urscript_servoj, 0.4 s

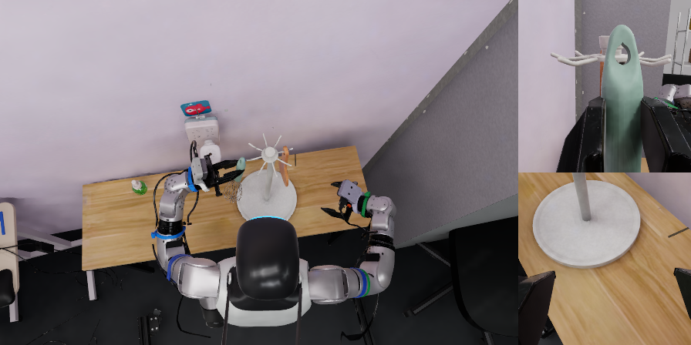R joints -11 -50 -4 17 16 3 77, 270 -195 171, 31 77 -56, 92 -38 -1, 80. L joints -27 31 10 -15 -48 30 -61, 278 70 384, 28 -93 24, -96 -28 2, 19. Camera -43 6 1249, 33 1 -94, 4 -100 0
servoj([-0.1893, -0.8669, -0.0735, 0.2945, 0.2755, 0.0478, 1.3365]) # right
rq_move(0) # right
servoj([-0.4705, 0.5337, 0.1792, -0.2542, -0.8444, 0.5215, -1.0711]) # left
rq_move(195) # left

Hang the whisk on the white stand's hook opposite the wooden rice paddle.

servoj([-0.4844, 0.4947, 0.1286, -0.2464, -0.7955, 0.4936, -1.0414]) # left
rq_move(255) # left
